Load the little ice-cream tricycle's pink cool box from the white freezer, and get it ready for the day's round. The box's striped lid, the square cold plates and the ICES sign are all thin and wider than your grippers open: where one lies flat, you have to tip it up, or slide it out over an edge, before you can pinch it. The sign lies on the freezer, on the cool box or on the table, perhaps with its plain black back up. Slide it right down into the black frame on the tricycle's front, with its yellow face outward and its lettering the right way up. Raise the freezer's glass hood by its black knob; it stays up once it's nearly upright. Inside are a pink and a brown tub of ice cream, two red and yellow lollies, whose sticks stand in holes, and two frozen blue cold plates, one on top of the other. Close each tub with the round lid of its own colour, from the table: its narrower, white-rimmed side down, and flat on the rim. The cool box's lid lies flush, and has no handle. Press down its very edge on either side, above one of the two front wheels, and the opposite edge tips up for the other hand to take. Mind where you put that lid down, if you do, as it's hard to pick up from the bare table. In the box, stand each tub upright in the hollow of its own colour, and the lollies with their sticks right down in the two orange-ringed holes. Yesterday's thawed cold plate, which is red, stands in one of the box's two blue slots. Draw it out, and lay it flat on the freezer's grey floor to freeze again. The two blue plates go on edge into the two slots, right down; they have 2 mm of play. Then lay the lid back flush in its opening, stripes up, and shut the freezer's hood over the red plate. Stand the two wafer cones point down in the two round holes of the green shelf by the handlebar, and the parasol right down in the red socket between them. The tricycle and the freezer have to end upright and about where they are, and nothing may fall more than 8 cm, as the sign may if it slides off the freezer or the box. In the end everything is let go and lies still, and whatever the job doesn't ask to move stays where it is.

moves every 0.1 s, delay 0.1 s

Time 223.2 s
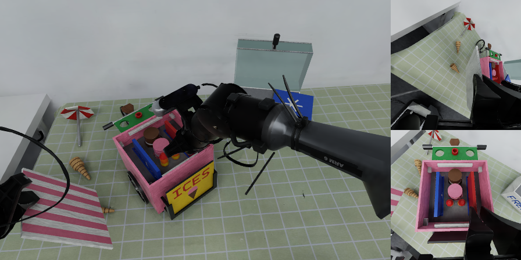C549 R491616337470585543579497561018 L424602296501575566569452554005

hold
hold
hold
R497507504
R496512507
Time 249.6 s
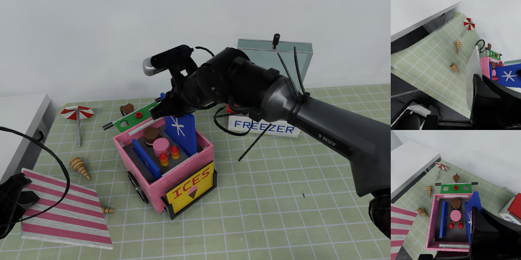C549 R482599350455573552578503563008 L424602296501575566569452554005

R501501508
R501499508
R501497508
R501497508
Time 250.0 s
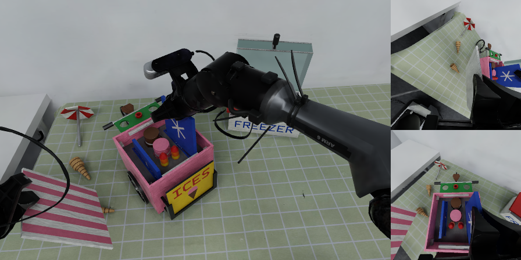C549 R482601350455573551578504563008 L424602296501575566569452554005

R501498508
R501497508
R500498506
R500498505
R500498504
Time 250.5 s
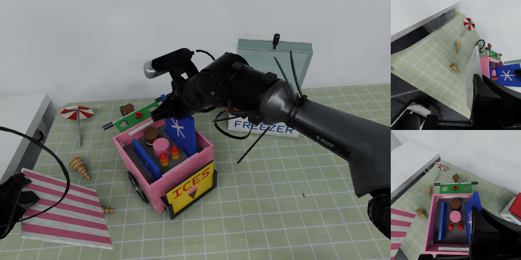C549 R482601351455572553578503562008 L424602296501575566569452554005

R500498503
R501498502
R501498501
hold
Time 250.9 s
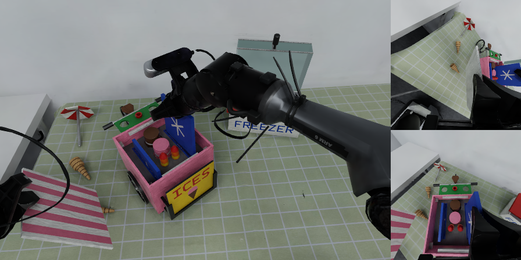C549 R482601351455572553579503562008 L424602296501575566569452554005

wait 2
R501503500
R501507501
R502508501
R502510500
R502511499
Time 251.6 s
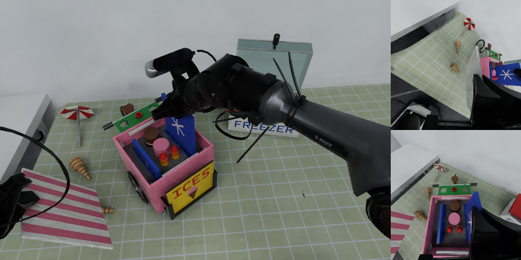C549 R482601352455571554579504562008 L424602296501575566569452554005

R501510499
R501509499
R502508499
R502508499
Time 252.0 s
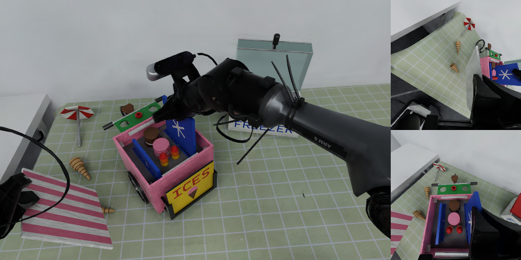C549 R482603352454571554579504562008 L424602296501575566569452554005

R501508499499499498493
R500506499
R500506499500499498493
R500505499
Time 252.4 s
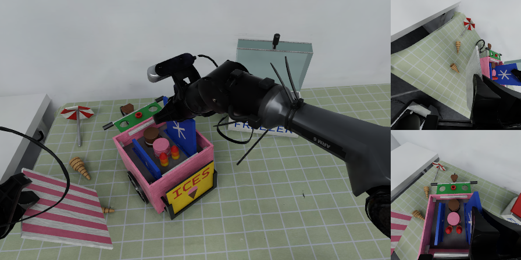C549 R482604352455571554579504562008 L424602296501575566569452554005

R500504499
R499504498
R499504498
R499503498
R500503499
R500503499
R500503499
R500502499
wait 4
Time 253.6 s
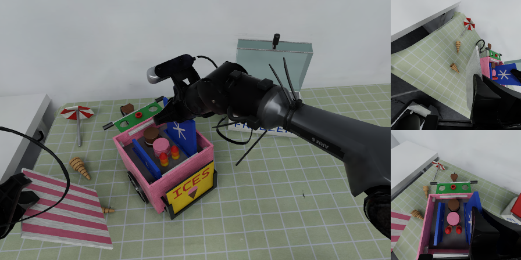C549 R482605352455572554578502562008 L424602296501575566569452554005

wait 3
R499500502501500499493
R497500504501500498493
R494500505501500497493
R493499505502500498493
R494500503502501498493
R496500501503501499493
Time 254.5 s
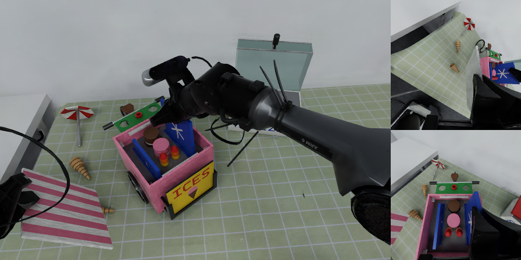C549 R480606353457572554578499563008 L424602296501575566569452554005

R498501499504501500493
R500501498505500501493
R501499498504500502493
R502494498504500503493
